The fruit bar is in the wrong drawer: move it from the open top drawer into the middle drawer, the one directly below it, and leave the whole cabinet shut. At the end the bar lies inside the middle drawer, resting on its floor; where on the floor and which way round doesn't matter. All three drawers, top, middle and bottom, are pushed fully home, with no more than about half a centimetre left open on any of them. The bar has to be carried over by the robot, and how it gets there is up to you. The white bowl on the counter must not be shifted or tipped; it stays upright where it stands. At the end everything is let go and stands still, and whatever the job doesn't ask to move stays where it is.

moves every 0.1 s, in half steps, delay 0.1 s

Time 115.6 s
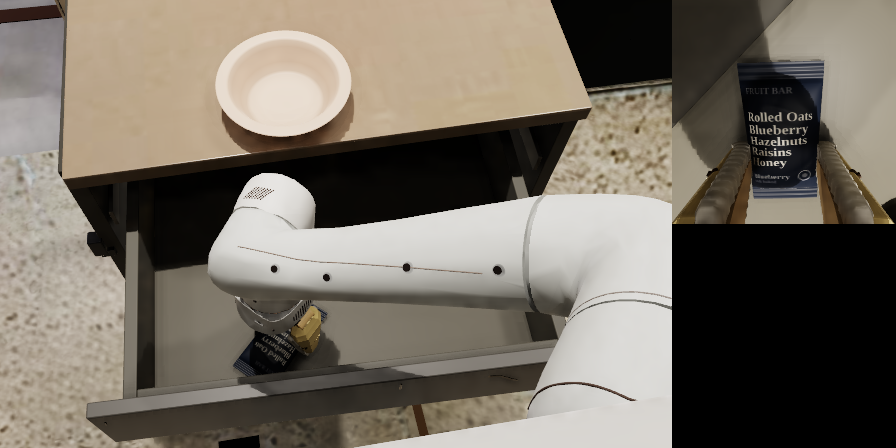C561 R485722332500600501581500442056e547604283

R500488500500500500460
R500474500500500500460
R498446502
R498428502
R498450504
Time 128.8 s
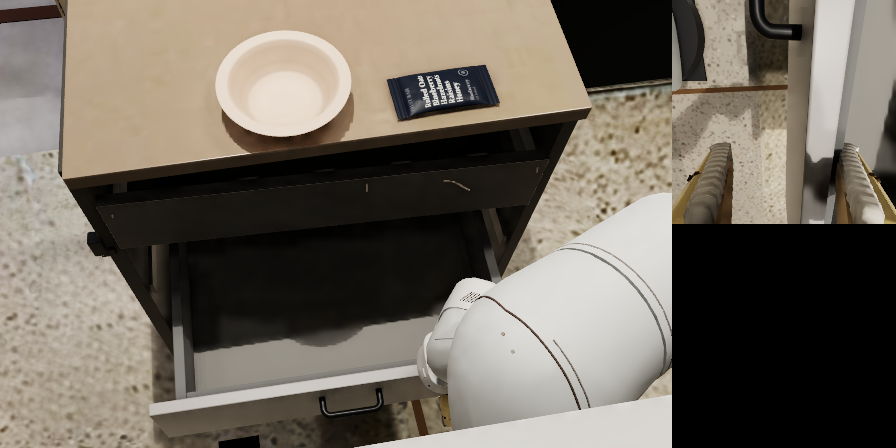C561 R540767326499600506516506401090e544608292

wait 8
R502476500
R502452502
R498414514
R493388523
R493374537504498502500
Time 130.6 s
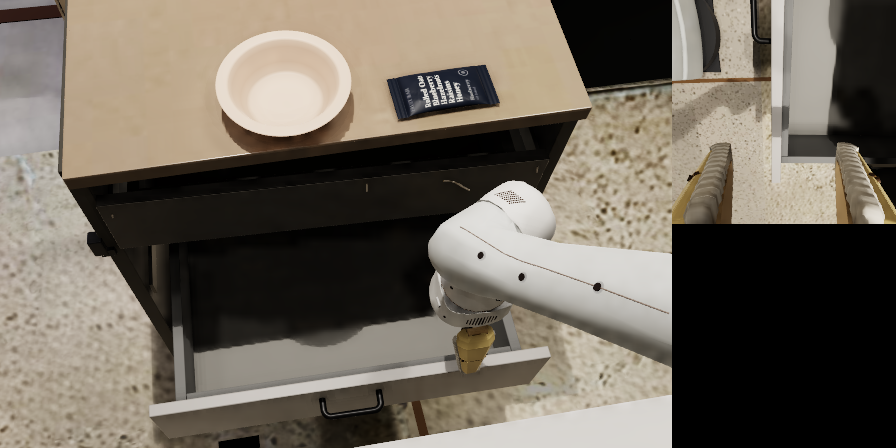C561 R541722334500600502517502401090e559594264

R492372549502498502500
R494372548
R496372548502498502500
R494372548
R493376554502498500500
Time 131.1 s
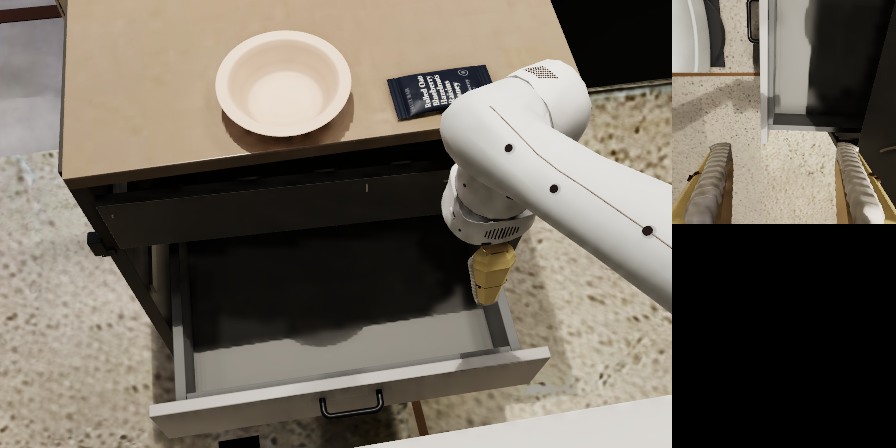C561 R541689344501600500518500402090e559592259

R493378558
R488402577
R484424595502498502500
R477464614
R475490630
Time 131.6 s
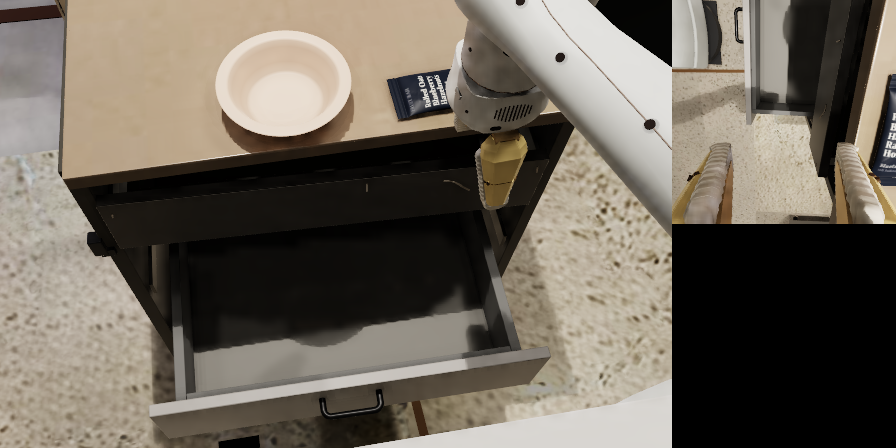C561 R540665359500600500520500402090e554593268

R478510624
R479514616
R485512585
R495510558
R500502528
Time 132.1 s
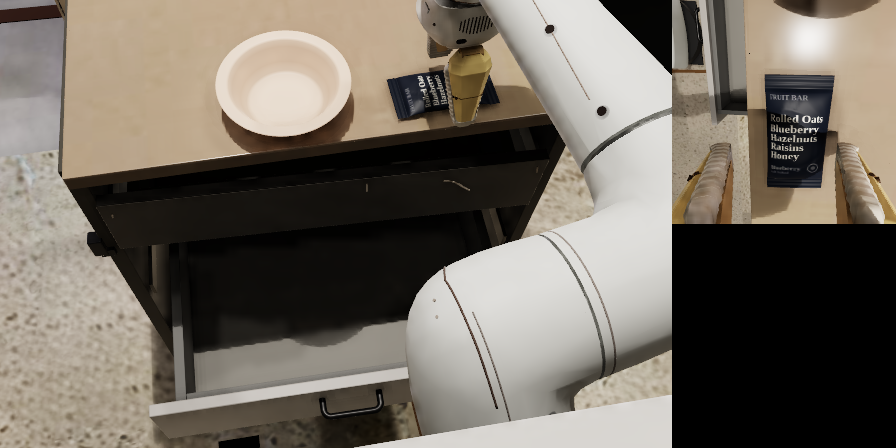C561 R534666388500600500520500402090e538610296

R501500510e483506510
R501496504e486500502
R498498504
R496498503
R498496504
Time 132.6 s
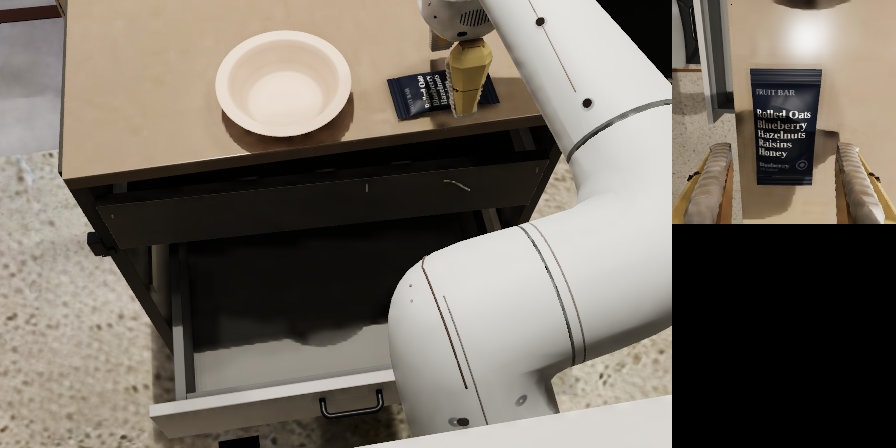C561 R535667390500600500519500402090e536612299

R498496504
hold
hold
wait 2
R500512500500500500495
R500526500500500500495
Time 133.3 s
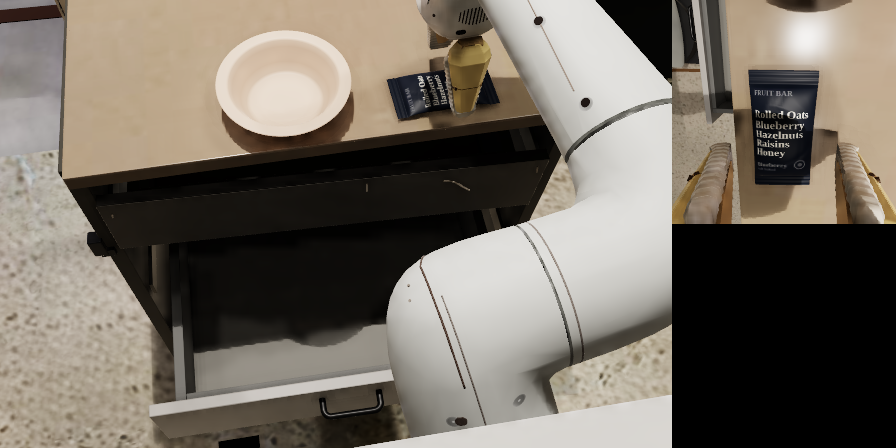C561 R534666391500600501520501402089e536612299

R500530498498500500494
R501526496
R502516498500502498460e484494498
R502504498500502500460e480494497
R500500498498500500460
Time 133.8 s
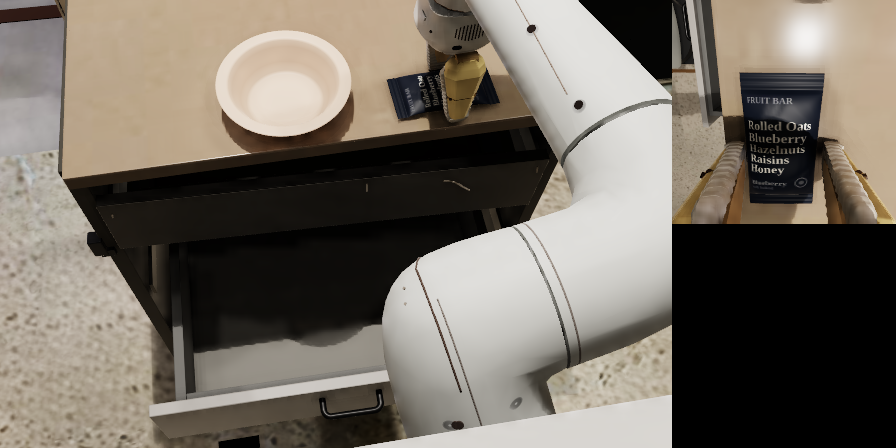C561 R534672391500600501519501402062e535612298

R504502499498500498460
R501492496500500500460
R501482494500500500460
R504462488
R502448488e485492492
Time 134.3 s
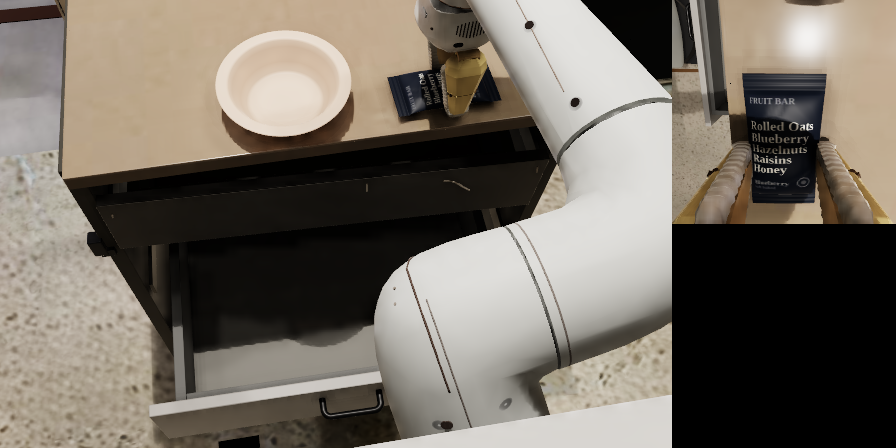C561 R535670390500600500520500402055e534611298

R501464494e485494494
R500488500
hold
hold
R502498472
R505498448
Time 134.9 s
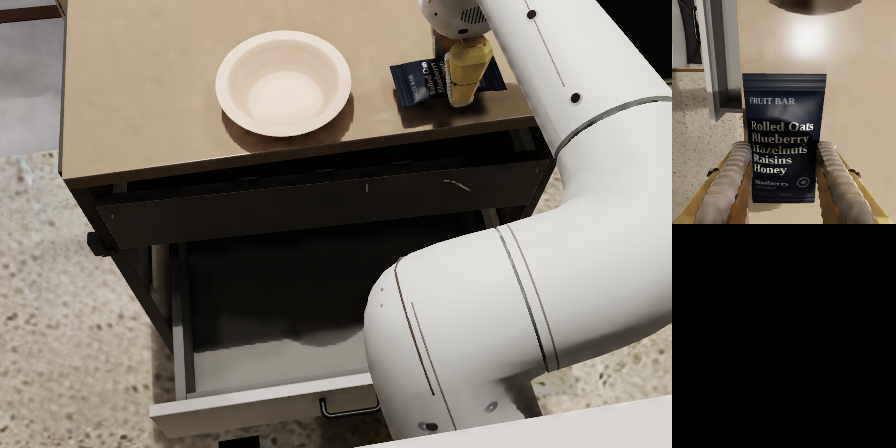C561 R535664388500600500519500402055e533608295

R506492408
R505492380
R502504377
R498524387
R492560418
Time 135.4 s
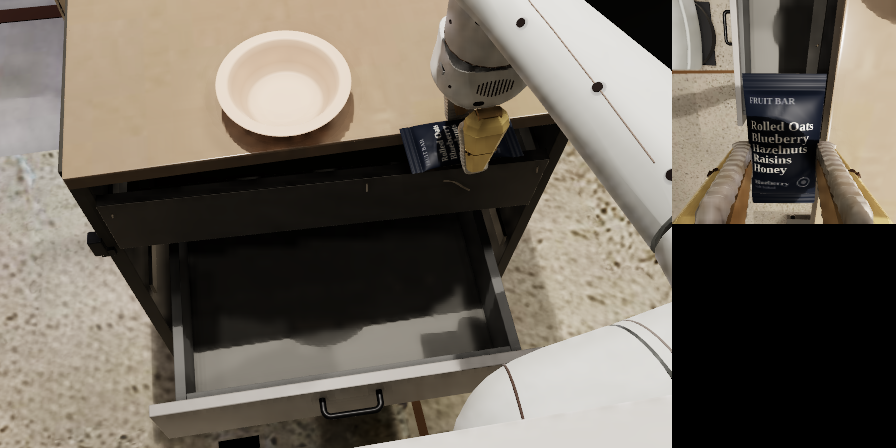C561 R537665363501600500519500402055e543593272

R488588448
R485616474
R489630491498502500490
R489638495
R489636495
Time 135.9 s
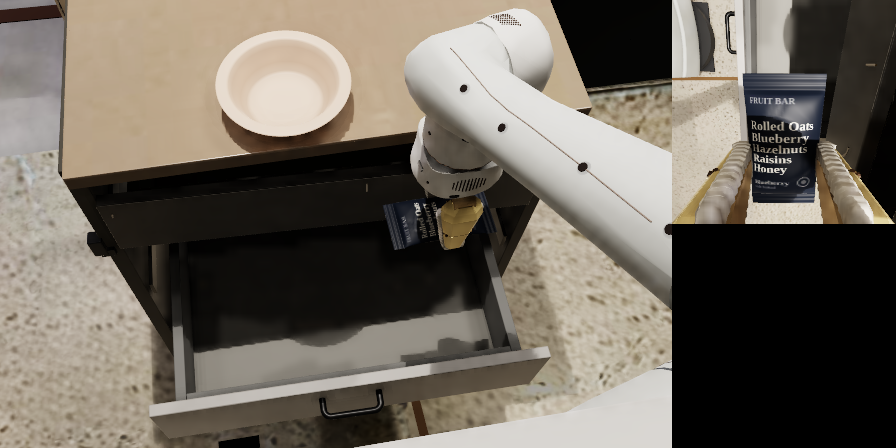C561 R533692355499600501519501402055e547592268

R489636493
R489638493498504498490
R489638495
R489638495
R489638493
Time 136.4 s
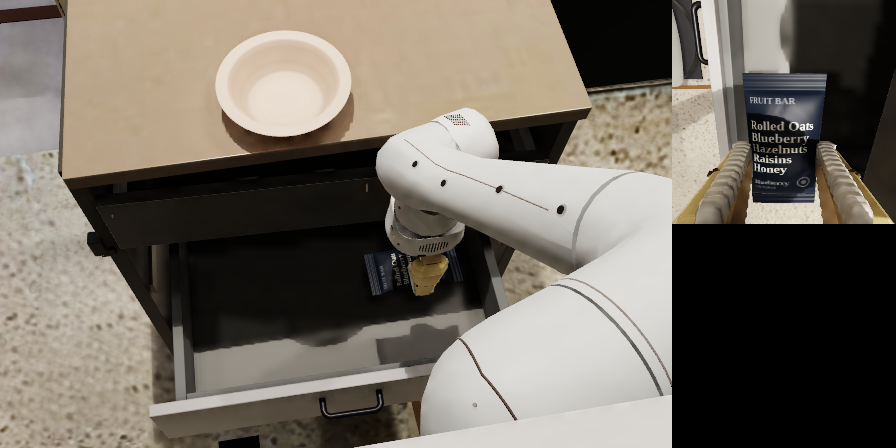C561 R528727356500600502518502402055e537599284

R489638493
R491638493496502498490e466570578
R491638493e466578578
R490622497
R492606497
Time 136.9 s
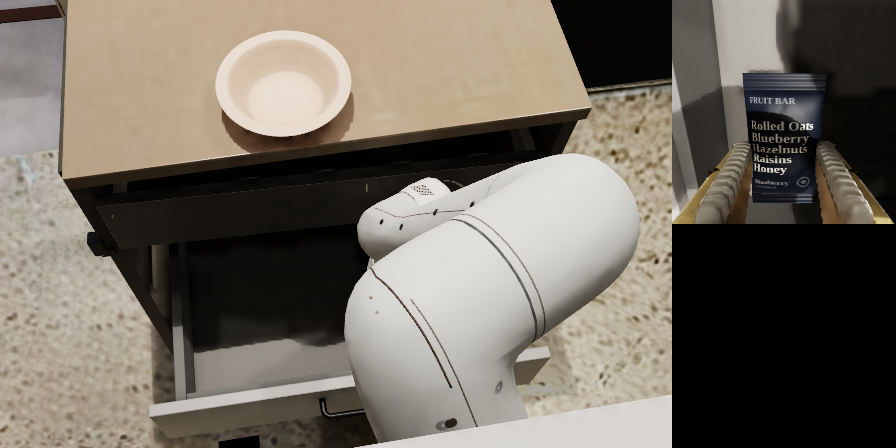C561 R524762356500600501517501401055e526615302

R498580498
R501562496
R500548500
R502544500
R502526500500502500529
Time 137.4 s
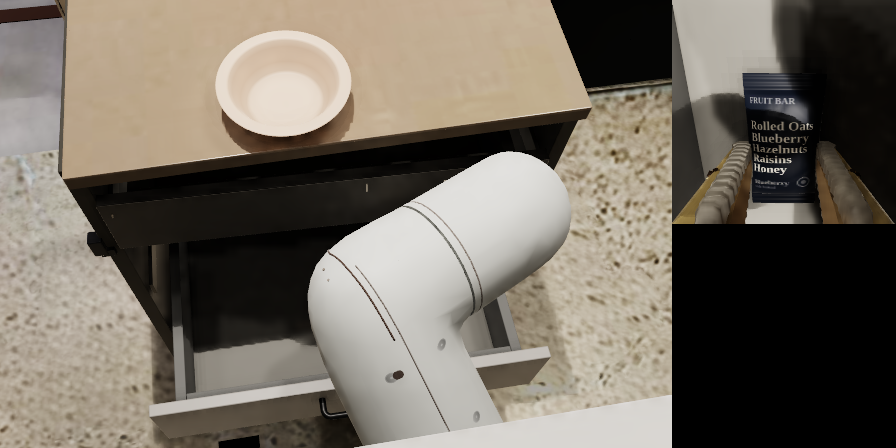C561 R523780355501600500517500401055e520627312

R502510498500502500529
R502502500500502500524
R502502498500502500505
hold
hold
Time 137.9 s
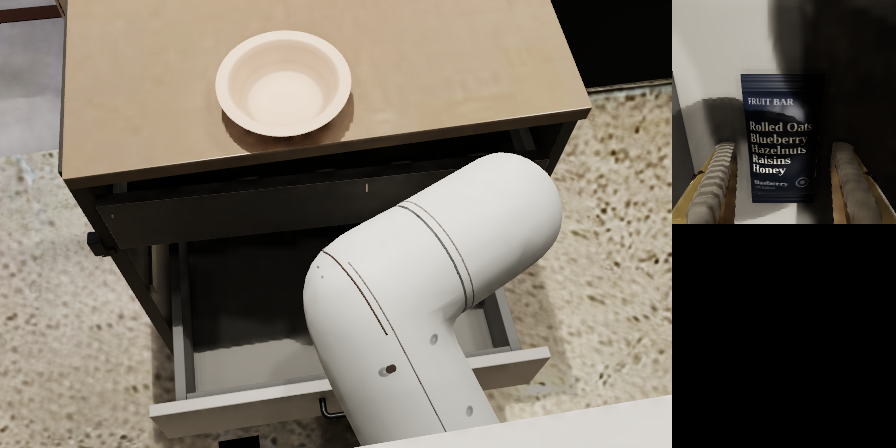C561 R522782355500600500516500401083e519629313

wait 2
R502476498
R502452500
R499412504
R500384502
R500378500
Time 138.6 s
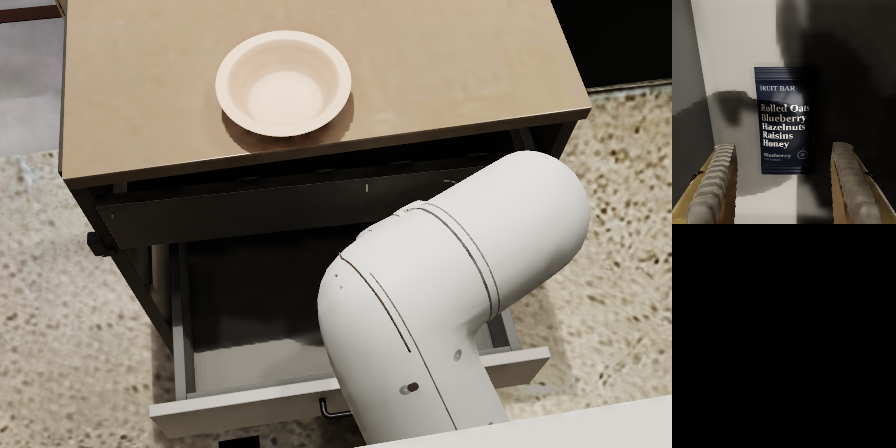C561 R523769355501600500515499401083e523621307

R501386492
R512418465
R523446443
R538474410e552454438
R544490391e554458436
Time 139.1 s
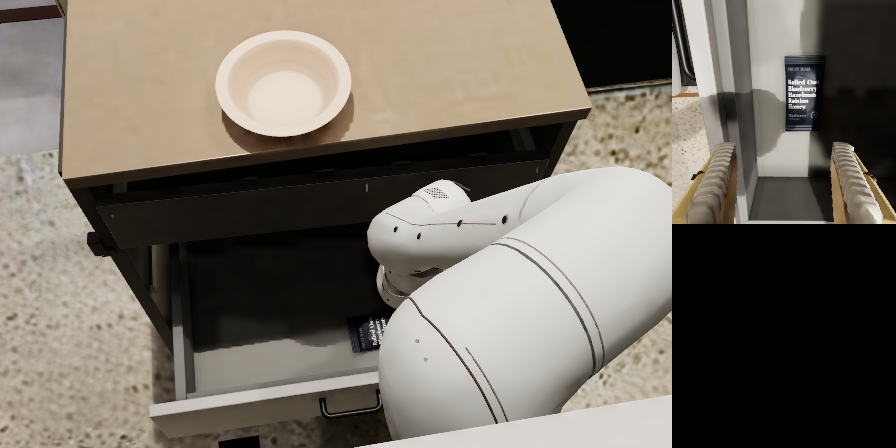C561 R528749345501600500515500401083e533604291

R552496380
R552498380
R548504391
R540508406
R526536439
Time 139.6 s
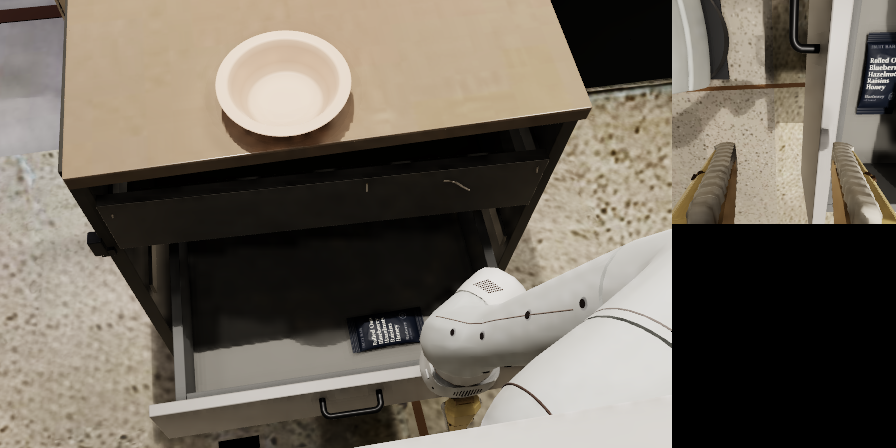C561 R540749316500600501515500401083e542596278

R514560468
R506582487
R502594500e340584629
R500566516e423564583
R504534531497498494500
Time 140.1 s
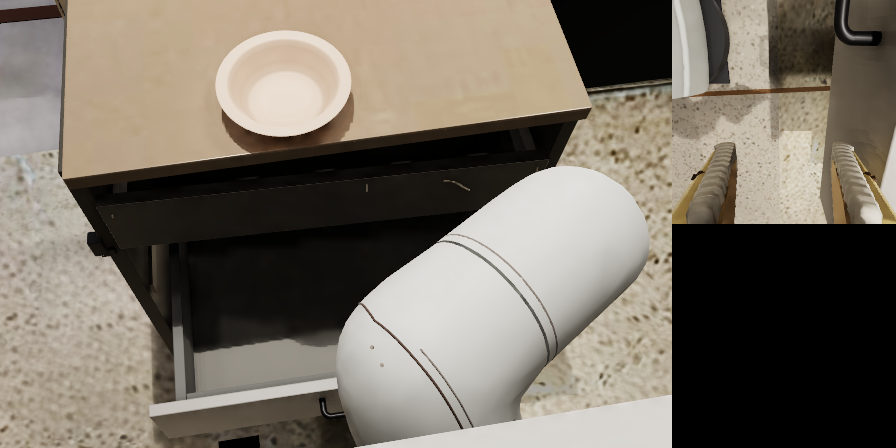C561 R542766312499600501516501401083e525605294

R493512556502500500500e581508498
R487506567506498503500e581508496
R474500606513502508500
R470502623515500506500
R467502631515500506500
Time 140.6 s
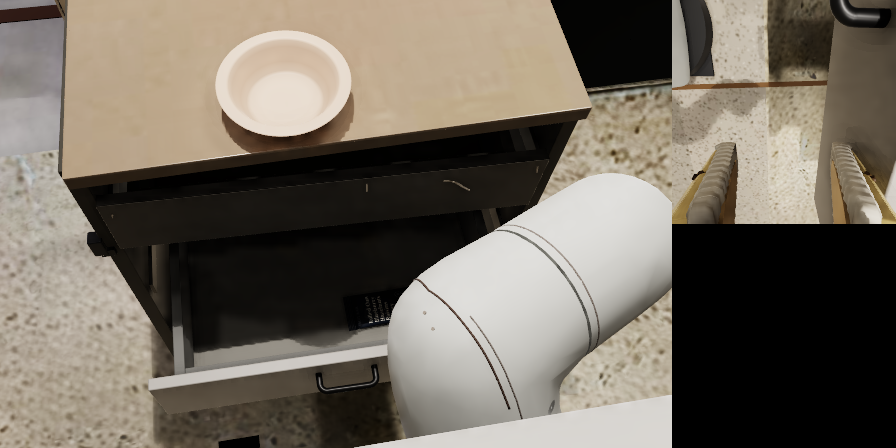C561 R542770324501600502516502401082e534610297

R471502629514500504500
R474502624516500504500
R475502620516500504500
R480502594510500501500
R485500571508500503500
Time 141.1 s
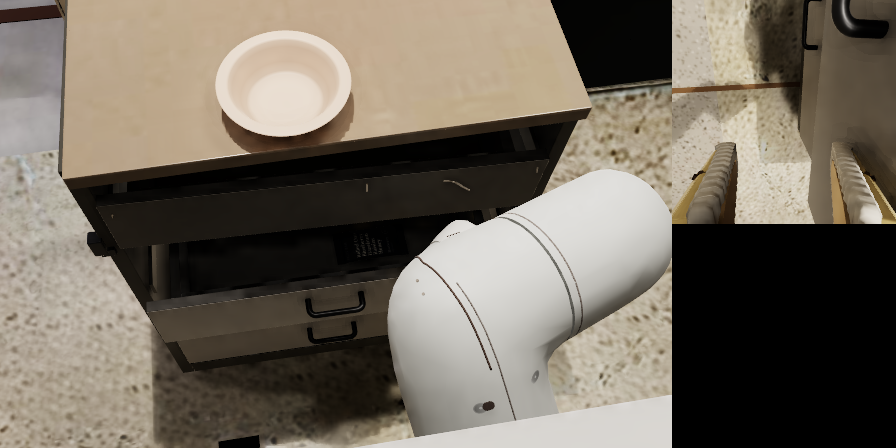C561 R535771357498599515516515402083e535619304

R496500534
R501500510
hold
hold
hold
